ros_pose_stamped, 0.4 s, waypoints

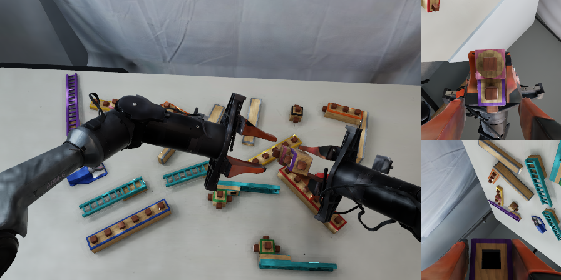R 299 -164 240, 62 64 -45, -72 24 -65, 31. L 289 -83 281, 0 -94 -34, 67 -25 70, 45. Camera -7 -9 758, 55 3 -83, 5 -100 0
right_pose: {position: {x: 0.2988, y: -0.1635, z: 0.2397}, orientation: {x: -0.616, y: 0.589, z: -0.005, w: 0.523}}
right_gripper: {position: 0.0309}
left_pose: {position: {x: 0.2886, y: -0.0832, z: 0.2814}, orientation: {x: 0.764, y: 0.294, z: -0.208, w: 0.535}}
left_gripper: {position: 0.0447}

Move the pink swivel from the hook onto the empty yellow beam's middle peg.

right_pose: {position: {x: 0.3148, y: -0.1784, z: 0.2267}, orientation: {x: -0.617, y: 0.606, z: -0.044, w: 0.500}}
right_gripper: {position: 0.0000}
left_pose: {position: {x: 0.2840, y: -0.0060, z: 0.2570}, orientation: {x: 0.872, y: 0.189, z: -0.011, w: 0.451}}
left_gripper: {position: 0.0456}
